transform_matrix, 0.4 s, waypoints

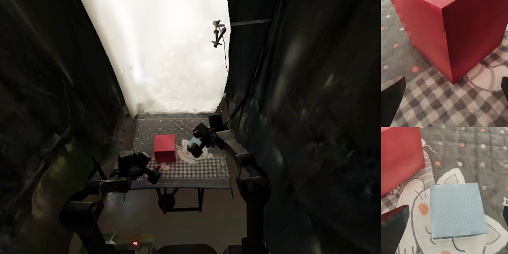R 509 -85 92, 48 49 -72, 74 -67 4, 85. L 427 139 47, 70 -47 -54, -62 -77 -13, 86. Camera -87 -28 886, 66 -3 -75, -4 -100 0
right matrix: 0.462 0.744 0.483 0.509 0.559 -0.667 0.492 -0.085 0.688 0.042 -0.724 0.092; gripper: 0.085
left matrix: 0.352 -0.621 0.700 0.427 -0.428 -0.772 -0.469 0.139 0.832 -0.135 -0.538 0.047; gripper: 0.086

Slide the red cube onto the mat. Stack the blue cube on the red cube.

right matrix: 0.454 0.749 0.483 0.512 0.565 -0.661 0.494 -0.083 0.689 0.048 -0.723 0.088
left matrix: 0.355 -0.617 0.702 0.431 -0.426 -0.775 -0.466 0.136 0.832 -0.134 -0.538 0.045; gripper: 0.067
